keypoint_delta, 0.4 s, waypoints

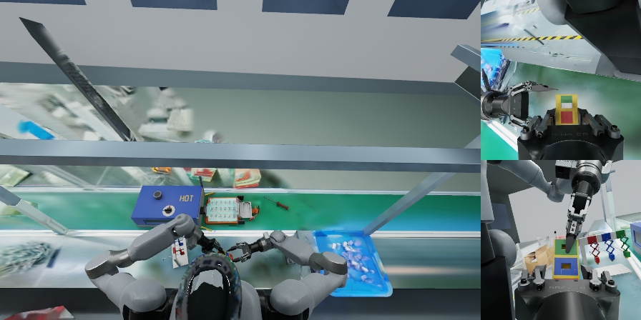R -25 1187 328, -95 4 -30, -28 22 93, 59. L -68 1170 327, 63 74 -25, -77 53 -36, 34. Camera 1348, 2 75 66, 100 -3 0

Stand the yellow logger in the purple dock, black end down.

R558499519501501498500503507 L493497494515489511464526485
